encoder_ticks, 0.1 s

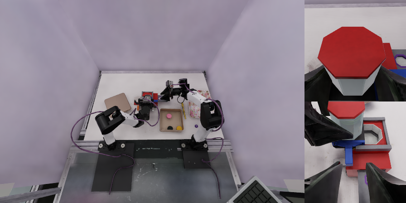R joints 14 99 63 -5 -68 -37, 348 -67 170, 6 97 -25, 100 -6 -1, 35. L joints -56 102 37 61 -54 -3, 339 51 138, 100 -2 -4, -2 -100 0, 63. Camera -164 14 945, 51 -1 -86, 0 -100 1
2207,3180,2767,1995,1271,1622,35,1410,3210,2464,2747,1428,2010,63

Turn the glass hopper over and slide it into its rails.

2207,3180,2767,1995,1271,1622,35,1436,3233,2489,2748,1449,2019,43
